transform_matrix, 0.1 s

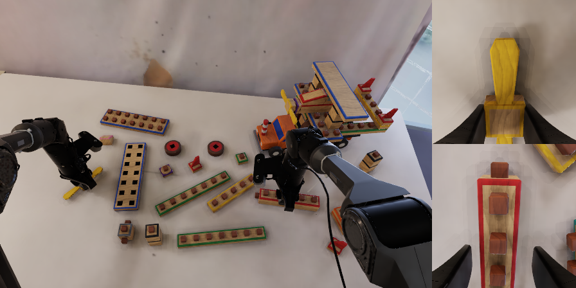R 388 -165 46, 0 0 -100, 100 -2 0, 49. L 362 394 17, -1 1 -100, -51 -86 0, 31. Camera 2 -36 733, 60 8 -79, 13 -99 0
right matrix: 0.017 1.000 0.003 0.388 1.000 -0.017 0.000 -0.165 0.000 0.003 -1.000 0.046; gripper: 0.049
left matrix: 0.861 -0.509 -0.006 0.362 -0.509 -0.861 0.006 0.394 -0.008 -0.002 -1.000 0.017; gripper: 0.031

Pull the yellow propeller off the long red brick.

right matrix: 0.021 1.000 -0.014 0.385 1.000 -0.021 -0.004 -0.166 -0.005 -0.014 -1.000 0.055; gripper: 0.050
left matrix: 0.861 -0.509 -0.021 0.360 -0.509 -0.861 0.007 0.397 -0.022 0.005 -1.000 0.015; gripper: 0.000
